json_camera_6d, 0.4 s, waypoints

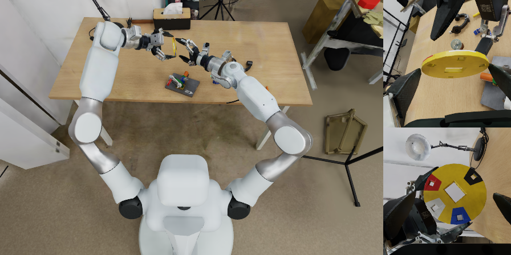R -66 -368 936, -81 -49 32, 11 41 91, 99. L -80 -372 937, 76 -12 64, 8 99 9, 86. Camera 877, 1 -48 -88
{"right": {"position": [-0.066, -0.368, 0.936], "rotation": [0.578, -0.767, 0.279, 0.107, 0.410, 0.906], "gripper": 0.099}, "left": {"position": [-0.080, -0.372, 0.937], "rotation": [0.645, 0.017, -0.764, 0.082, 0.992, 0.091], "gripper": 0.086}}

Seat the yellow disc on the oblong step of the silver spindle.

{"right": {"position": [-0.079, -0.375, 0.941], "rotation": [0.576, -0.767, 0.282, 0.103, 0.410, 0.906], "gripper": 0.099}, "left": {"position": [-0.080, -0.372, 0.937], "rotation": [0.645, 0.017, -0.764, 0.082, 0.992, 0.091], "gripper": 0.074}}
